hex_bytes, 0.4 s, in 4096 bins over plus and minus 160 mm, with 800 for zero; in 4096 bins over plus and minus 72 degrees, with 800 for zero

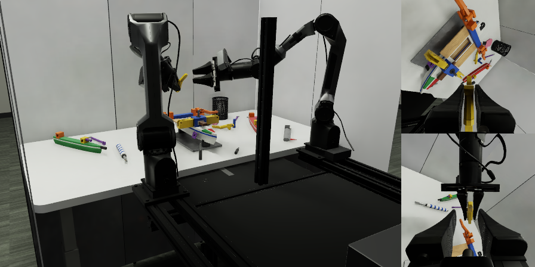R -16 171 1248, -99 12 8, -2 -65 76, 31. L -91 214 1289, 45 69 57, 1 -64 77, 14. Camera 453, 0 29 96, 100 1 0

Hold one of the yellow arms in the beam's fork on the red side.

7EB8228F0800800800B1E8017FA8107FC8037F7FFF
